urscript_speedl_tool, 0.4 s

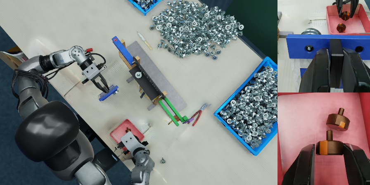R -35 976 -39, -34 81 47, 81 0 58, 24. L -129 863 153, 58 37 -73, -79 1 -62, 10. Camera 1013, 0 99 16, 100 0 0

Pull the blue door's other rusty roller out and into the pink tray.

speedl(in_tool([-0.009, 0.000, 0.015, 0.00, 0.00, 0.00]), a=5) # right
rq_move(255) # right
speedl(in_tool([0.000, 0.000, 0.000, 0.00, 0.00, 0.00]), a=5) # left
rq_move(255) # left
